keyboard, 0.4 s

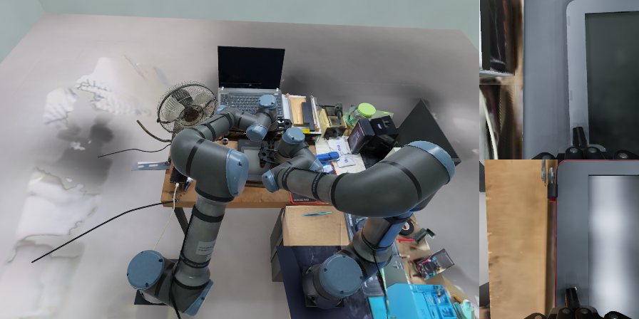R 170 1043 619, -17 99 0, 3 0 100, 0. L 189 1043 795, 18 98 0, -3 1 -100, 0. Camera 1096, 2 82 57, 100 -3 0

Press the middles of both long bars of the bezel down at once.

-
